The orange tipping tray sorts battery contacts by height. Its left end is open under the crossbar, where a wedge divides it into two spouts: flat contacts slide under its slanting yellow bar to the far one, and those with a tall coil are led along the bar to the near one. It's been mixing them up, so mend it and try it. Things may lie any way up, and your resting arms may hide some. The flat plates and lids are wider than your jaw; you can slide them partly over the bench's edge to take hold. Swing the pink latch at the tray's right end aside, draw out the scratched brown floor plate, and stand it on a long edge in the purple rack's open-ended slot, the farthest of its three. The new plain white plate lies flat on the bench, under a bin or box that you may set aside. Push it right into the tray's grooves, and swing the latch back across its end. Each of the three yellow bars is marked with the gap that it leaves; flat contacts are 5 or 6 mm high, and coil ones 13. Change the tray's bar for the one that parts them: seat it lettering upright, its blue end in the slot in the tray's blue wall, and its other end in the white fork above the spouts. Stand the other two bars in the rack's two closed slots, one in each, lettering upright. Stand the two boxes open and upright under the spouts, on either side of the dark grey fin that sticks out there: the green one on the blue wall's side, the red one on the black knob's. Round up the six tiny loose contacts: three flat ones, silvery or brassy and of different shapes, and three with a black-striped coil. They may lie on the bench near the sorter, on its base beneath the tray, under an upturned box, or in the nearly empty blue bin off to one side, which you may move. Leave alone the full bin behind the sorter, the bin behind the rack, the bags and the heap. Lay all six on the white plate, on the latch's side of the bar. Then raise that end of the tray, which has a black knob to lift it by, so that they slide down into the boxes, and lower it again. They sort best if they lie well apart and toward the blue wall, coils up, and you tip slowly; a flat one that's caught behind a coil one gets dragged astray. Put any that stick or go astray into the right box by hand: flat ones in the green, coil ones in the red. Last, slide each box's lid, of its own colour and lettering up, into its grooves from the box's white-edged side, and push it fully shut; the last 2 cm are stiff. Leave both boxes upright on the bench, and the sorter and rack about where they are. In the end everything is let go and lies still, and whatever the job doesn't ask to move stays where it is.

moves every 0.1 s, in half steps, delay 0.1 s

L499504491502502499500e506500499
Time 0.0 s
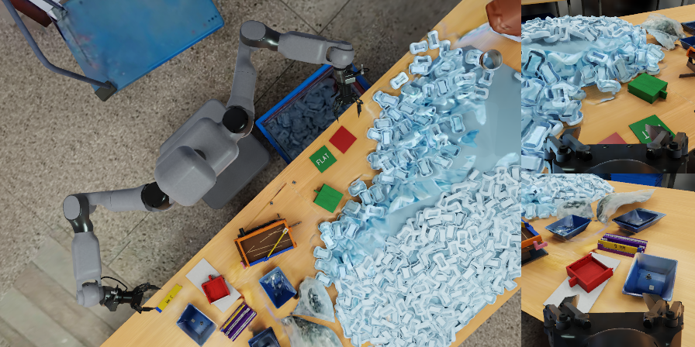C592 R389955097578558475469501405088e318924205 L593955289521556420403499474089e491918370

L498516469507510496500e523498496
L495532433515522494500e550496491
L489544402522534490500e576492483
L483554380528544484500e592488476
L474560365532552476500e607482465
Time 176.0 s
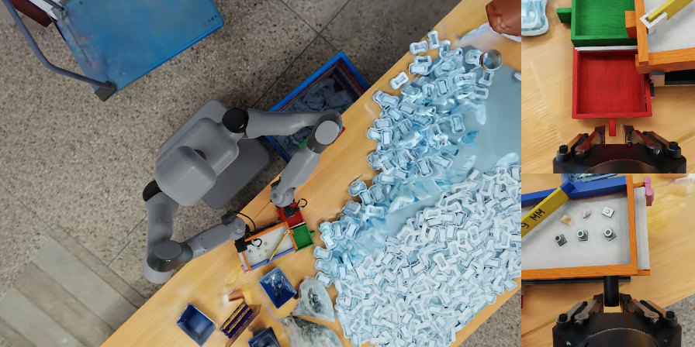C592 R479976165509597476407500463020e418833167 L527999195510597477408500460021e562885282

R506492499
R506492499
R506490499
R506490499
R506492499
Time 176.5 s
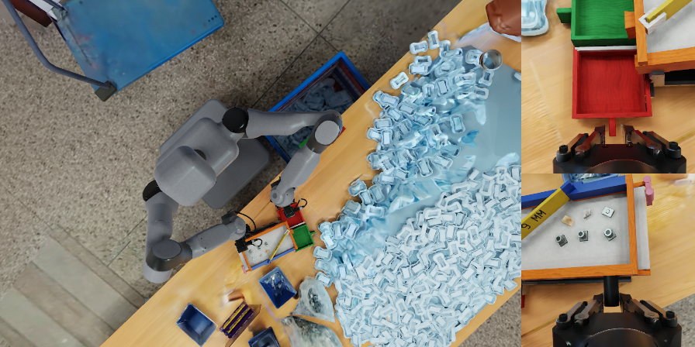C592 R480975165509597476407500463020e417833167 L527999195510597477408500460021e562885282

R506492499
R506490499
R506490499
R506492499
R506492499
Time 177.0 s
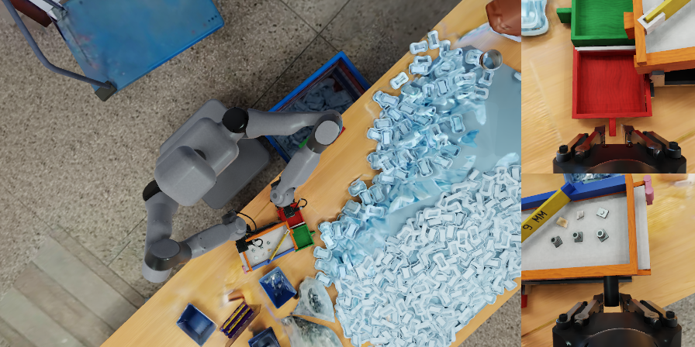C592 R480974165509597476407500463020e416832168 L527999195510597477408500460021e562885282

R506490499
R506490499e493504492
R506492499e495504491
R506494499
R506492499
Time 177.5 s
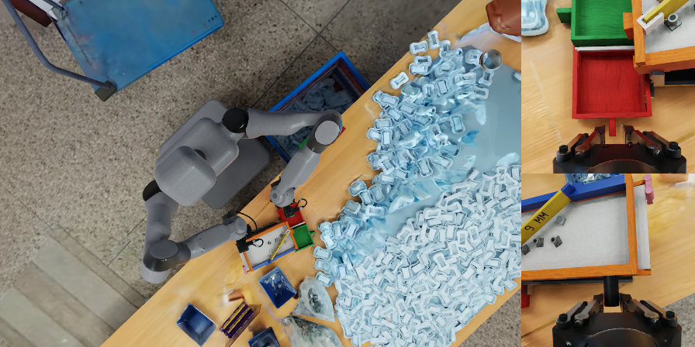C592 R481972165509597476407500463020e415832167 L527999195510597477408500460021e562885282

R506492499
R506492499
R506492499
R506490499
R506490499
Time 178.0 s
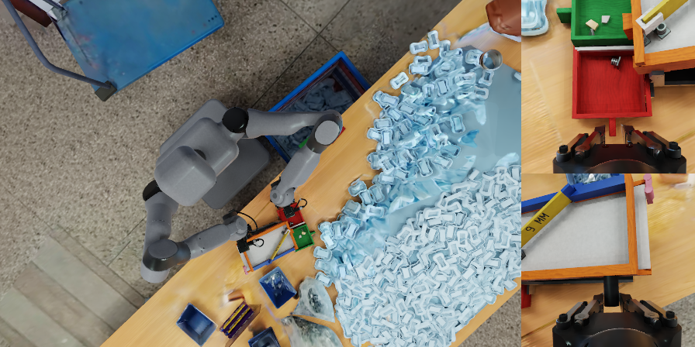C592 R481971166509597476407500463020e415832168 L527999195510597477408500460021e562885282

R506490499
R506492499
R506492499
R506492499
R506490499
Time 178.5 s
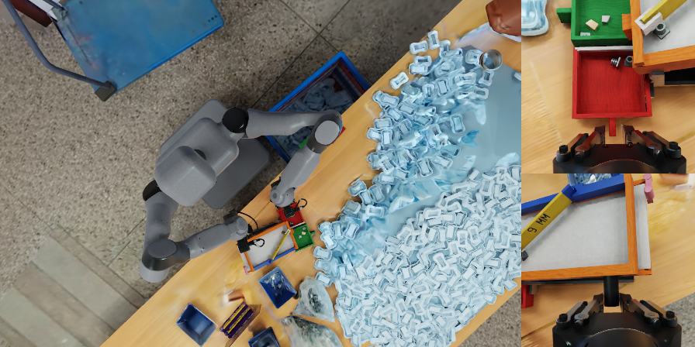C592 R482970166509597476407500463020e415832168 L527999195510597477408500460021e562885282

R506490499
R506492499e498504492
R506492499e497506490
R506492499
R506492499
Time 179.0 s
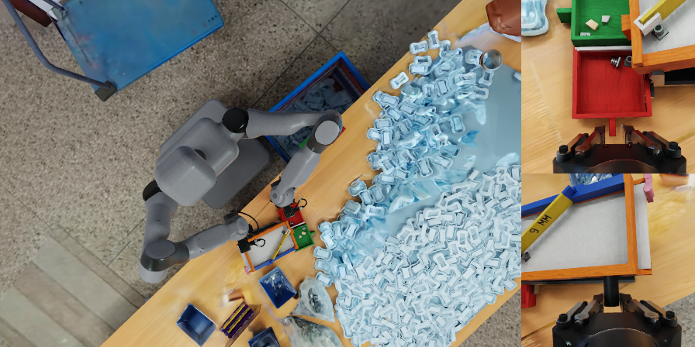C592 R483969166509597476407500463020e414832167 L527999195510597477408500460021e562885282

R506492499
R506494499
R505496497
R503496498
R503496498
